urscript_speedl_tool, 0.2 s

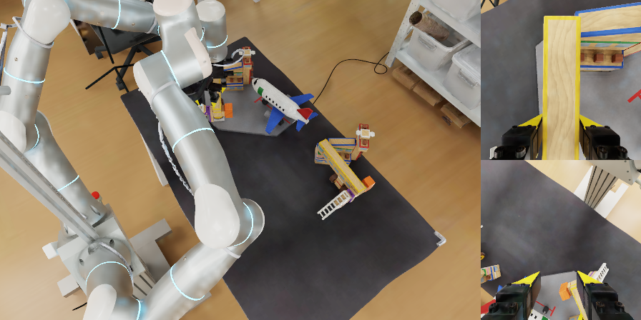R -103 953 765, 15 99 -3, -92 15 35, 46. L -92 1152 987, 0 100 0, 100 0 6, 39. Camera 1260, 0 87 50, 100 0 0

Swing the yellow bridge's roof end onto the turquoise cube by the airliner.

speedl(in_tool([0.000, 0.000, 0.000, 0.00, 0.00, 0.00]), a=5) # right
rq_move(114) # right
speedl(in_tool([0.000, 0.004, 0.000, 0.00, 0.00, 0.04]), a=5) # left
rq_move(161) # left
